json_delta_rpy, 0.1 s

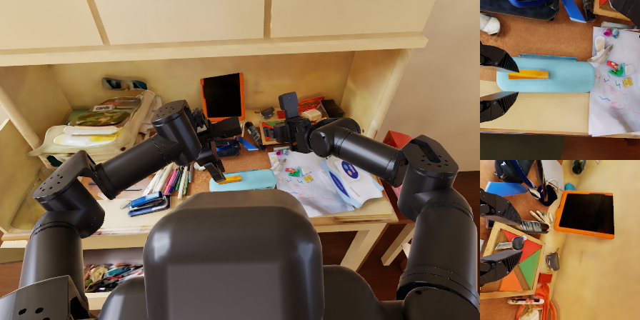R 728 -140 101, 78 30 -55, 35 -94 -2, 40. L 531 46 93, 3 -29 -96, -99 -10 0, 30. Camera -65 -8 803, 68 -1 -74, -4 -100 -3

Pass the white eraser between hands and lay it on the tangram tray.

{"right": {"position": {"x": -26.2, "y": 1.5, "z": 4.4}, "rotation": {"roll": 0.6, "pitch": -0.4, "yaw": 4.9}, "grip": 0.44}, "left": {"position": {"x": -12.4, "y": 22.3, "z": -3.4}, "rotation": {"roll": 2.5, "pitch": 0.2, "yaw": 0.1}}}
